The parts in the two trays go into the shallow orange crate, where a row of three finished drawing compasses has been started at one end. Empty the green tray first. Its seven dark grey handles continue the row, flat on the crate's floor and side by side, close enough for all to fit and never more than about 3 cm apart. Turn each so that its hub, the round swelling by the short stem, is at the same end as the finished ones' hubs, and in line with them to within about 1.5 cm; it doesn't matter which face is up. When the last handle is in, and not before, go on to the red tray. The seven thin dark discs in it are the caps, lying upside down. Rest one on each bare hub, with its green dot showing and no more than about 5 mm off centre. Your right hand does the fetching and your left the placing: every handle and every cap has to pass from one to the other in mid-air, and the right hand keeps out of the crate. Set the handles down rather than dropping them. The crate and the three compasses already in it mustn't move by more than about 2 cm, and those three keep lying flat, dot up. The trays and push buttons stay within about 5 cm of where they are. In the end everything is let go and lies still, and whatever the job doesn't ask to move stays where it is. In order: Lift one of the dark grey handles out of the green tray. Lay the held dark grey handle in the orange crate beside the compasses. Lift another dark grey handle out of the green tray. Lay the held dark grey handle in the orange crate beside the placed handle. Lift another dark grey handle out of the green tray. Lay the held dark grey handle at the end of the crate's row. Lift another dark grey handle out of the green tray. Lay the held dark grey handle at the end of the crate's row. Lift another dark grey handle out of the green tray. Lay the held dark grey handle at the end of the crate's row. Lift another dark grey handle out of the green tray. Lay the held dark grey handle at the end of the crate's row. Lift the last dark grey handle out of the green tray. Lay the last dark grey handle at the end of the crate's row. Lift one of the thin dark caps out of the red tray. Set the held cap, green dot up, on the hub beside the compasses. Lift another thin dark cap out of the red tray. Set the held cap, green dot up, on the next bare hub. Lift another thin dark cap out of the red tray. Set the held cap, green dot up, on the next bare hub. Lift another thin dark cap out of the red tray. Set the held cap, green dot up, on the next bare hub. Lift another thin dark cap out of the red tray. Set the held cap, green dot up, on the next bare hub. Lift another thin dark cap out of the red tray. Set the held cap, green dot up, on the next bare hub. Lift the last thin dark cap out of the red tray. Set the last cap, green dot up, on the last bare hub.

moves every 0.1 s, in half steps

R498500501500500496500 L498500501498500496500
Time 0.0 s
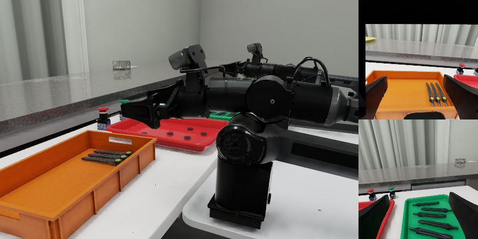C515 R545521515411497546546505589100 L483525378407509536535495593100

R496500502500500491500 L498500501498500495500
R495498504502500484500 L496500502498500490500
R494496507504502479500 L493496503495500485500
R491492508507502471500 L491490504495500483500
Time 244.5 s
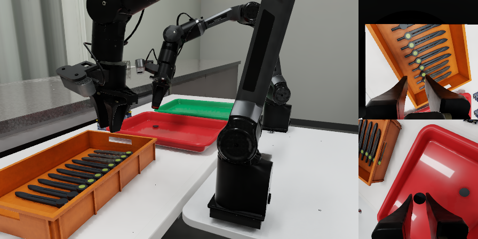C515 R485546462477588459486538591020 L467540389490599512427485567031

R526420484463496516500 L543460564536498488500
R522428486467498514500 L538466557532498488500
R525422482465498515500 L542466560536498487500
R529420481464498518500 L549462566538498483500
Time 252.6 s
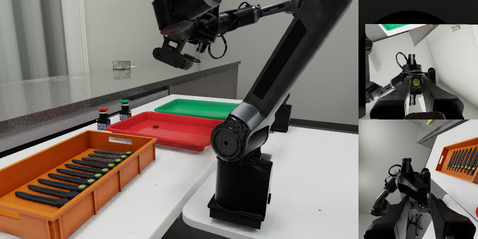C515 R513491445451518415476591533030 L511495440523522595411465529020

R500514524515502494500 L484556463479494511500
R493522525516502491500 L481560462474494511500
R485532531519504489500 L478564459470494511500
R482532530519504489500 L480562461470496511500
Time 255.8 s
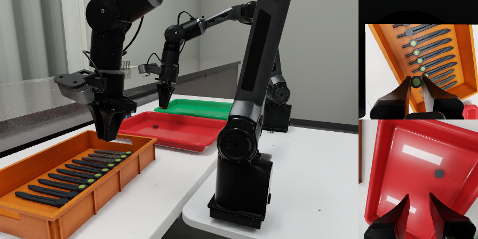C515 R490551475486596477507524597030 L464545384488599502425490565020

R465522546533500510500 L441534425461510526500
R465518544533500510500 L444536428460512524500
R467506539527500512500 L455524441468514521500
R470498535523500514500 L462522453473516518500
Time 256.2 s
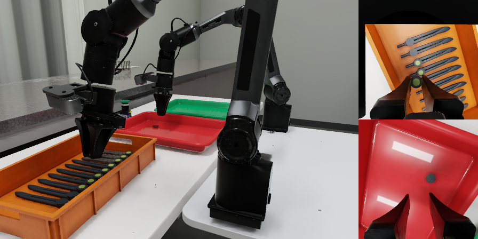C515 R488557478490599487508514599030 L459552377484598488425495566020

R471492534522498515500 L468520462477518517500
R471490533520498515500 L472520466477518517500
R472488532520498515500 L474514470479520516500
R473486529518498516500 L475510474480520515500
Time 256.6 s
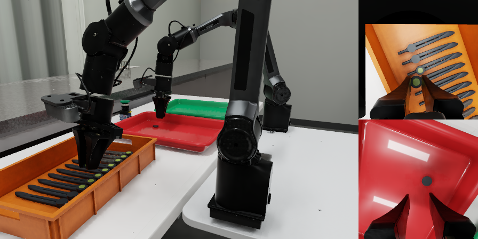C515 R488560479492599491509509599030 L458556374482597482426498567020

R473484527518498516500 L475508474482520514500
R471484528516496517500 L476508476481520513500
R471482528516496517500 L476508476481520513500
R473482527516496517500 L477504477483520512500
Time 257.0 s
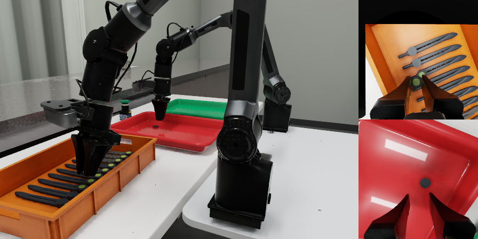C515 R487561480493600494509507599030 L457559373481596479427500568020

R474478526516496517500 L479498481486520513500
R476474524514496518500 L479494483488520512500
R476472524513496519500 L480492485490518511500
R476472524513496519500 L482492484490518511500
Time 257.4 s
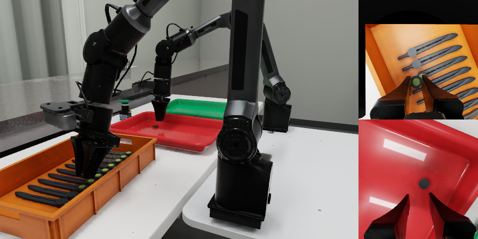C515 R487562481493600495508505600030 L457560372480595478427500569020

R476472524513496519500 L482490484490518511500
R480474520511498515500 L483490486489516509500
R489480514507498510500 L485488487491512508500
R495488509504498505500 L489490490494510507500
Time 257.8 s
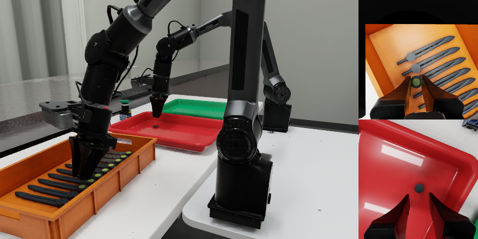C515 R484559483486599499507502600030 L455559371476594476431500573020

R497496503 L493492494495506504500
L497496497
hold
hold
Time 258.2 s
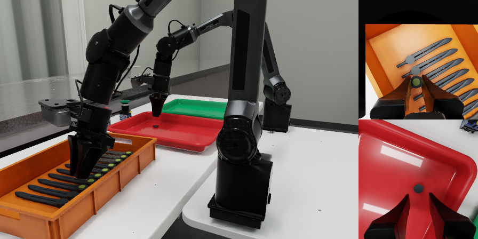C515 R484559483486599500507501600030 L455559370474593476433500574020

hold
hold
R500510500 L496506495
R498520501 L490512491
R498530501 L487520486
